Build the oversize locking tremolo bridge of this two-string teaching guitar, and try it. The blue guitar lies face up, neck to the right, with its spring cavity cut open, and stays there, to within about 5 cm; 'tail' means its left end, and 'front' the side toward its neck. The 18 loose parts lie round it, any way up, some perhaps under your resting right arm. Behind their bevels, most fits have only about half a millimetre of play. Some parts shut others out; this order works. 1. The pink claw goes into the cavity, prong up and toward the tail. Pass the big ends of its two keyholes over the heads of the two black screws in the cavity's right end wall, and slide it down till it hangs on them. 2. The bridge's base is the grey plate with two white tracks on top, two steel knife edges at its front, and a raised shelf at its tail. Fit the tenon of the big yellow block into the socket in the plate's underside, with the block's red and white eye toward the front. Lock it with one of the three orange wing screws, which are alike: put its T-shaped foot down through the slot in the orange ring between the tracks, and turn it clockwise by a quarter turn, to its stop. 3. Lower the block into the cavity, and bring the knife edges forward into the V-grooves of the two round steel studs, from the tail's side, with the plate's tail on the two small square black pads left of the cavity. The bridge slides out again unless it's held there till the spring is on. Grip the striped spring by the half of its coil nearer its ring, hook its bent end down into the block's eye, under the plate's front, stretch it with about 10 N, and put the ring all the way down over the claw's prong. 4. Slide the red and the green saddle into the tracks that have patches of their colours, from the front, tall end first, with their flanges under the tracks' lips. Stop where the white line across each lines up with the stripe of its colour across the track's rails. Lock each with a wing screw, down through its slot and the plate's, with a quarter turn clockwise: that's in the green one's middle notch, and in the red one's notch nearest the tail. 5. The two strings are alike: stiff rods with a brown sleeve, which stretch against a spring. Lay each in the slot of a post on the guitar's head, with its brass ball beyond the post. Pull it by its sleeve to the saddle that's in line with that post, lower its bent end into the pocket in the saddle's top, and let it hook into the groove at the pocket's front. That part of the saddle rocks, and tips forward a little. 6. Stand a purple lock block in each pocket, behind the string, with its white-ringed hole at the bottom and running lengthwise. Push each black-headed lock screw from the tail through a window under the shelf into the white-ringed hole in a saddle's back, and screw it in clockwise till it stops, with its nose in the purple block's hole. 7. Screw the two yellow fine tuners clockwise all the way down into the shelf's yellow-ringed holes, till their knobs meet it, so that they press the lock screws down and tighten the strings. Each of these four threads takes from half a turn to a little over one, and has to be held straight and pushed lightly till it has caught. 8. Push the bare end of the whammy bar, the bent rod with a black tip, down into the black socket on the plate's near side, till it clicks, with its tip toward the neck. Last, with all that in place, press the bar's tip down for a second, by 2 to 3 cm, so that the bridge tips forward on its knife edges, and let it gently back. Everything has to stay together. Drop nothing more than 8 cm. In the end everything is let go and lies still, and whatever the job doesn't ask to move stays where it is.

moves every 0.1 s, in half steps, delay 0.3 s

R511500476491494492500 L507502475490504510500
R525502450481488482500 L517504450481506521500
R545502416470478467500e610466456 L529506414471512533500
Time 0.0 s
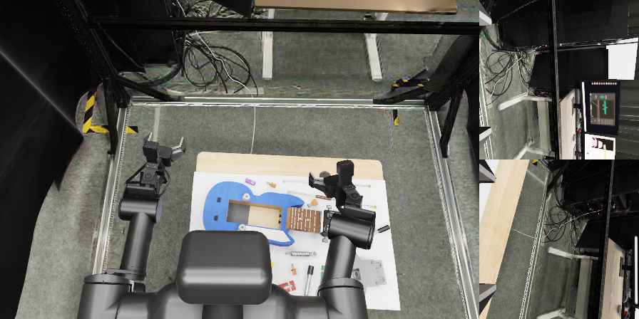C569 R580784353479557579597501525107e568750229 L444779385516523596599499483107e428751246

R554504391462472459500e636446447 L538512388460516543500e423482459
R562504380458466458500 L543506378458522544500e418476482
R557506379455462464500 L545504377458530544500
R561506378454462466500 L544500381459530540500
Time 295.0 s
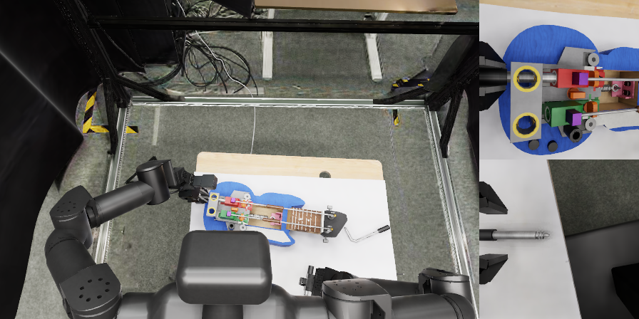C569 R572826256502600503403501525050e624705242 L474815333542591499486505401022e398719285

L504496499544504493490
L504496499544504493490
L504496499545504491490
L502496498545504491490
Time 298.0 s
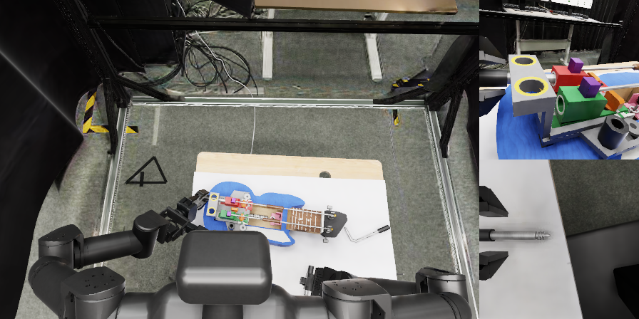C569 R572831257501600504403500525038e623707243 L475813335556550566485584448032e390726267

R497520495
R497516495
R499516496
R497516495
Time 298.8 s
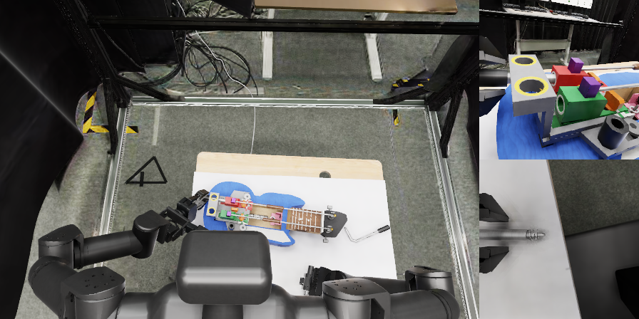C569 R572838257502600503403501525031e620713244 L475813335556550566485584448032e390726267

R497502495500500500481
R497502495500500502486
R497502495500500502486
R499502496500500500486
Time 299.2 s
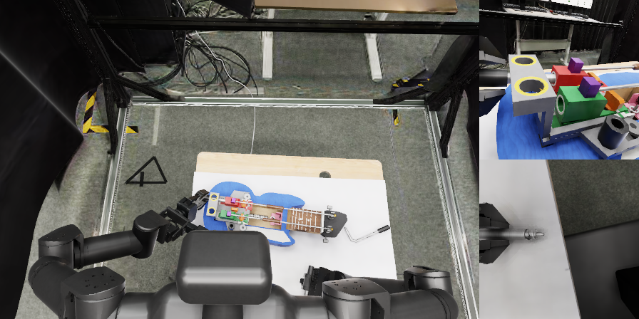C569 R572839257502600504403501526014e620713245 L475813335556550566485584448032e390726267

R499502496
R499502496
R499502496
R499502496
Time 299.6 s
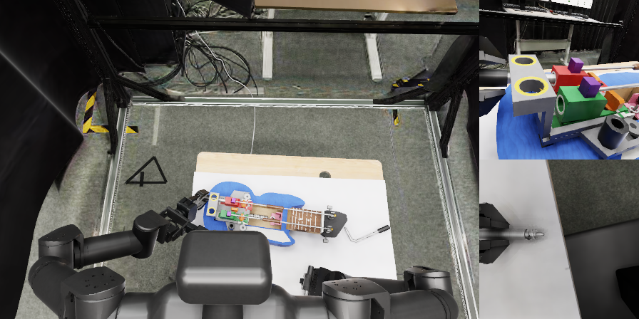C569 R572839257501600504403500526014e620712245 L475813335556550566485584448032e389725266

R499502496
R499502496
R499502496
R499502496
R499482496 L488490487
R497462495 L479482475
R463444521496478507490 L475478472483498504500
R425434545493460513490 L479478473464498507500
R404430574499452516490 L490472498451496508500
R394432575498448518490 L497476516441492510500
R391434577500446520490 L508472528439492509500
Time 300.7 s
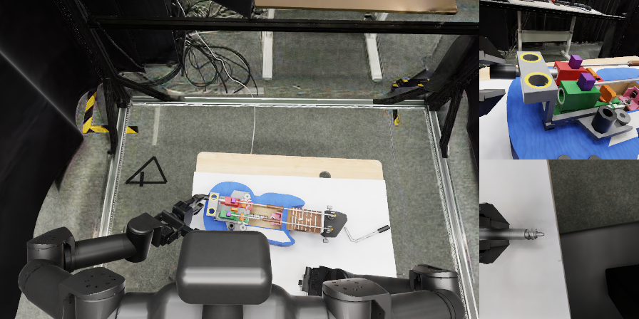C569 R565829258497600499401497511014e621710248 L471811328554561558484575436032e385721266

R391434579501446523490 L509476533437494509500
R389436577503446523490 L511478535439494507500
R389440578505446524490e444524582 L509478537441494508500
R389442577507446524490e435520582 L516452503473504511506
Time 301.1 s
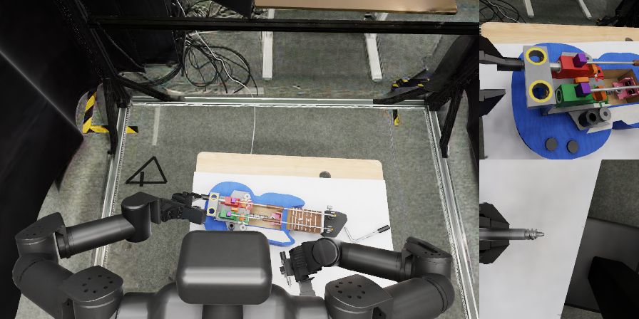C569 R544815270485598492405483472014e615712260 L470809327545587521483531407032e386716273

R386442574507448526490 L520424476506512511506e489480504
R388442574509448526490 L523408433518522512510e468472485
R389442577511448527490 L521402423526524512508
R390442573513448527490 L522398417528528512505
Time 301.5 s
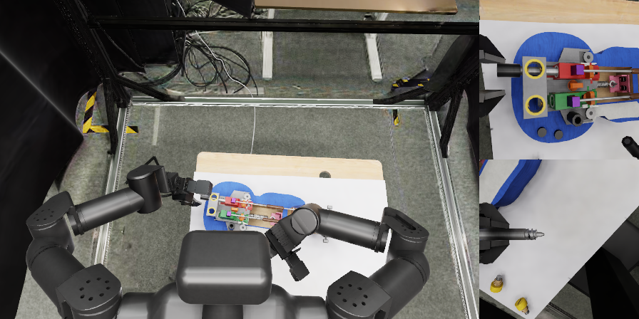C569 R521804283471595485428468438014e603715277 L472800327538593500481508402036e389714281

R391440571515450528490 L522398417528528514500
R413452555512462521490 L520418435520522510500
R436464541511472517490 L517438450515516507500
R469482520505484507490 L509466477509508504500
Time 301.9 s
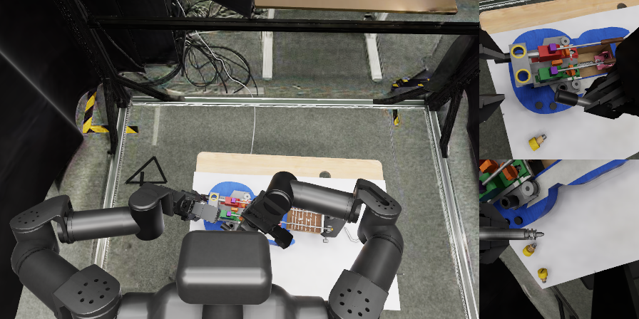C569 R502794296461589479460463416014e590713291 L474783314530595512465522409044e385709279

R490494506 L508488490
hold
hold
hold
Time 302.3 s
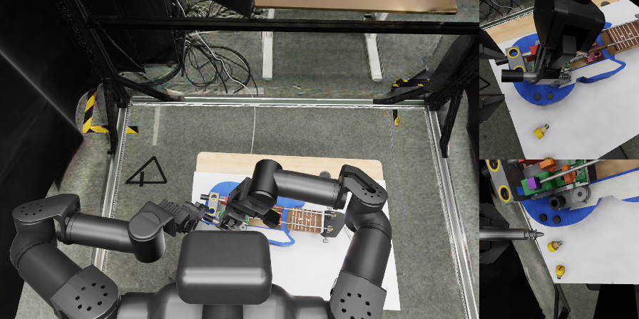C569 R491788303456587477478465409014e582709298 L477773305527595517456528415044e386706283

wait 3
L503512503
L507526508
L509536506500500500492
L507536504498500500492
L508532502498502500495
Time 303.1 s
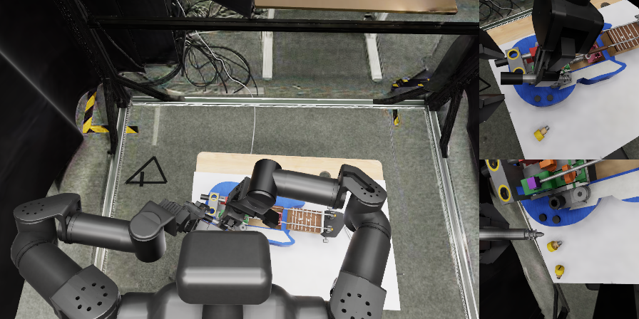C569 R491788302456587476478464409014e582709298 L477774306527595518455529415044e386706283

L505524503
L506520501
L504518499
L504518499
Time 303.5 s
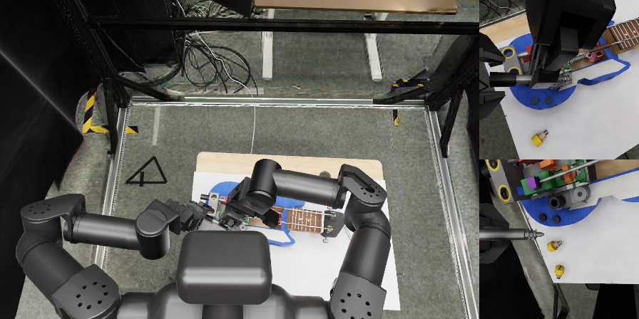C569 R491788302456587476478464409014e582709298 L479780308527595518455529416037e388709283

L504518499
L504518499
L502512498
L500506498500500500463
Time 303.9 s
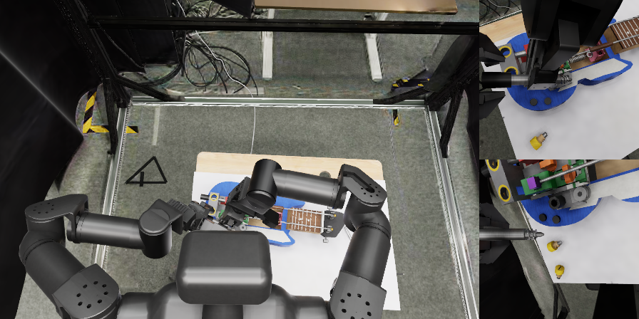C569 R491788302456587476478464409014e582709298 L480784309527595518455529416037e389710283

L500504498500500500463
L500504498500500500477
L502502500500500500480
L502502500500500500480
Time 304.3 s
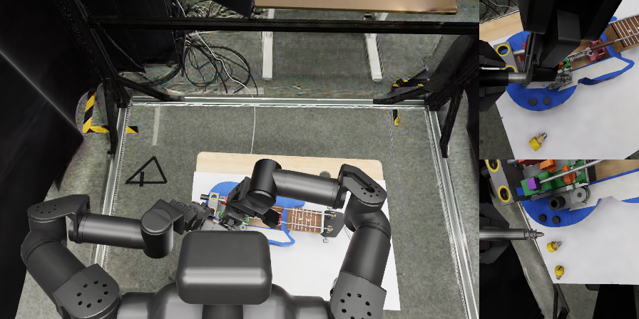C569 R491788303457587477478465409014e582709298 L480785308527595518455529416021e390711284

L502500500500500500480
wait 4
R498498500500500502515
R498498500500500502515
R500500500500500500512
R505506505
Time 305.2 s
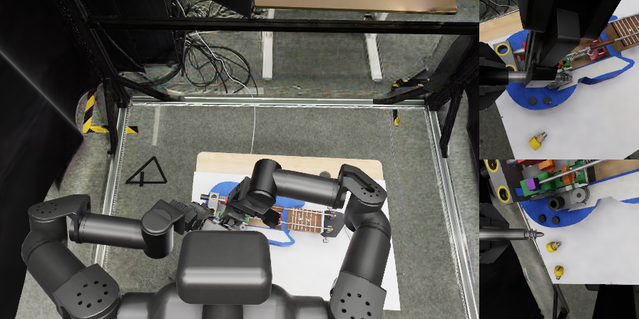C569 R491788303457587476478464409016e582709298 L480785308526595518455528415021e390711284

R505506505
R507506506
R507506506
R507506506
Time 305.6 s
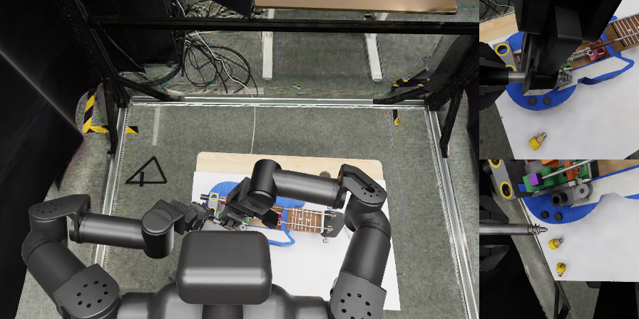C569 R490787302456586475479463409028e582709298 L480785308527595518455528415021e390711284

R507506506
R507506506
R507506506
R505504505
R503504503
R503502503
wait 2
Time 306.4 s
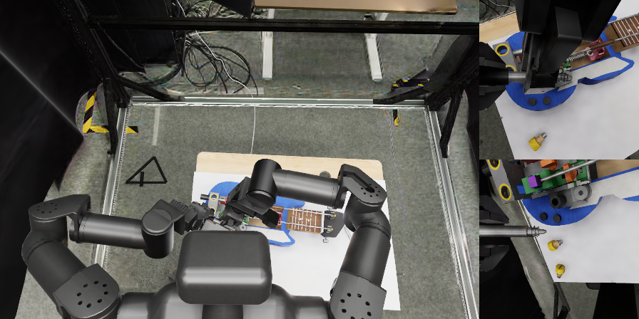C569 R490788302456587476478464409028e582708298 L480785308527595518455529416021e389711283

R509484504 L480508508493494496490
R518468510 L459516518487488493490
R532446523502502500500 L422528539480478490490
R543434528 L402534545472474486490
R572466538502514490500 L388540556474470488490
R595504543502526480500 L390542554473472490490
